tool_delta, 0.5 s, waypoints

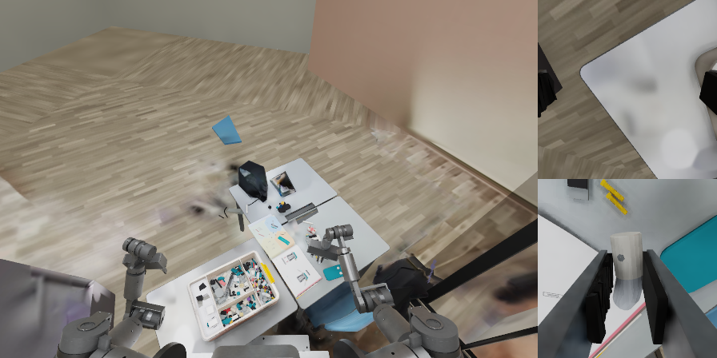R 299 1348 581, 0 100 0, 95 0 -32, 18. L -563 1219 462, 0 100 1, 100 0 4, 96. Camera 1431, 0 75 66, 100 -1 0

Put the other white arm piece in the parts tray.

R483471483501500502494
